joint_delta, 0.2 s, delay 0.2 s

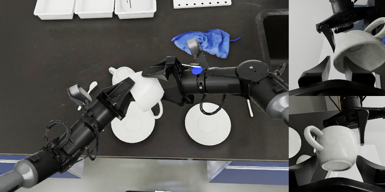R joints 25 97 -68 83 55 -11, 313 27 292, 12 93 -34, 14 32 94, 86. L joints -31 74 -23 15 -56 -101, 289 81 323, 73 -67 15, 7 -14 -99, 26. Camera 13 -7 853, 43 9 -90, 6 -100 -7

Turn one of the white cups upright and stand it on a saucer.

R500499501498499501460 L499494497509510493474
